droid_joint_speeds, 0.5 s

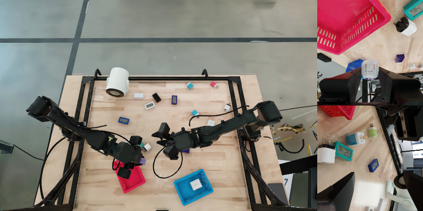R joints 15 101 60 10 23 -60, -54 29 151, 19 86 -48, 36 40 84, 54. L joints -26 86 51 -15 -8 -6, -151 101 116, -16 -63 -76, 96 -28 3, 28. Camera -292 21 1027, 43 0 -91, 0 -100 0

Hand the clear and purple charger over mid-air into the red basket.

[0.00, 0.00, 0.00, 0.00, 0.00, 0.00, 0.33, -0.05, 0.13, 0.19, -0.25, 0.27, 0.59, 1.00]
